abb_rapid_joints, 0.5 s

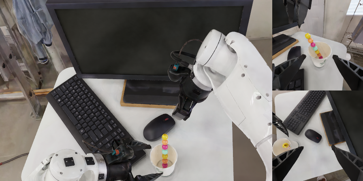R joints -27 -41 31 -82 5 40 78, 500 -177 141, 12 40 -91, 96 -27 1, 84. L joints 92 -75 -54 -116 6 44 -30, 344 -109 81, 41 -72 -56, -88 -48 -2, 84. Camera 20 -226 869, 57 20 -80, 14 -98 -15
T_ROB_R: MoveAbsJ [-27.1,-40.6,31.4,-81.6,5.4,39.7,77.6], vmax, fine, tool0;
T_ROB_R: g_MoveTo 83.9;
T_ROB_L: MoveAbsJ [91.7,-75.5,-53.7,-115.8,6.0,44.4,-29.9], vmax, fine, tool0;
T_ROB_L: g_MoveTo 84.4;

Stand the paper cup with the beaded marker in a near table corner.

T_ROB_L: MoveAbsJ [88.4,-80.1,-51.4,-107.2,7.0,41.1,-28.3], vmax, fine, tool0;
